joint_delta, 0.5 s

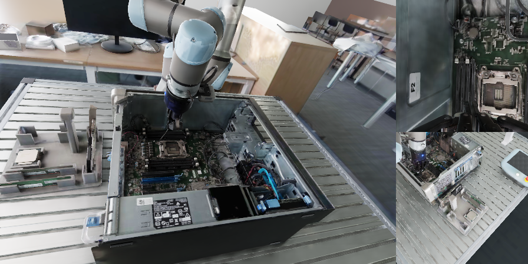R joints 60 -99 133 -109 -98 61, 297 -58 95, -28 0 -96, 96 1 -28, 4. Camera 774 -177 505, -70 31 -64, 22 95 22

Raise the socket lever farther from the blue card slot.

R456511483504484458496
